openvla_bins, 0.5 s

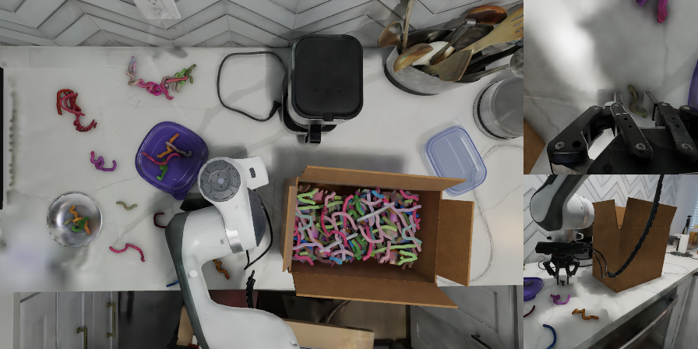R -82 15 953, -2 3 100, -87 -49 -1, 34. Camera 967, 3 -3 -100

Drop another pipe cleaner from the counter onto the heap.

128 128 128 128 128 128 88
